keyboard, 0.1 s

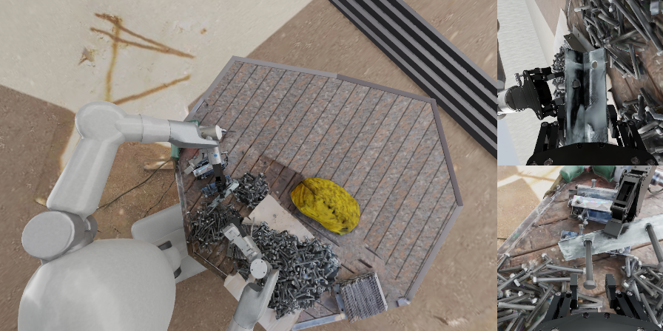R -89 832 -107, -53 50 69, 79 0 61, 30. L -110 841 -19, 18 38 -91, 6 92 40, 44. Camera 970, 0 99 11, 100 0 0

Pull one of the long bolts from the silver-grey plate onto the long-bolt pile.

R> a1 x1 L> x44
